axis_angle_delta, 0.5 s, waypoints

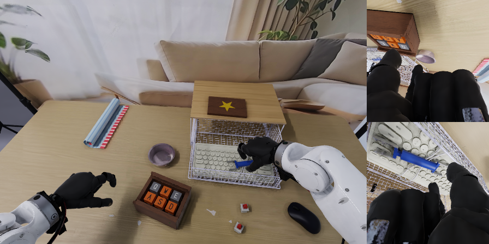R 475 -236 131, -9 44 -89, -99 -11 4, 31, tips -2 -124 208, 9 -161 201, -20 -127 106, -7 -125 94, 13 -116 90. L 352 202 150, 4 -71 -71, 100 5 1, 36, tips -22 131 208, -3 173 204, -19 130 106, -5 129 94, 12 123 88. Camera 93 -24 719, 70 1 -72, 1 -100 -1

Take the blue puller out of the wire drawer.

right position: 3.8 0.2 -2.0; rotation: -0.97 0.23 0.11 8.6; gripper: 3.4; thumb: 0.0 0.0 0.0; index: 0.0 0.0 0.0; ring: 0.0 0.0 0.0
left position: 0.0 0.0 0.0; rotation: 0.31 -0.65 0.69 0.1; gripper: 3.6; thumb: 0.0 0.0 0.0; index: 0.0 0.0 0.0
